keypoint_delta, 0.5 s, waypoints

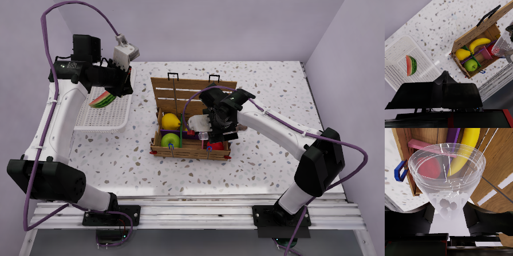R 125 707 412, -5 96 28, -21 -29 94, 71. L -212 581 485, 44 70 56, 79 0 -61, 0. Camera 850, 0 87 50, 100 0 0

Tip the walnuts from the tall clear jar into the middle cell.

R463502502562485529554499495 L500499499500500502500500502
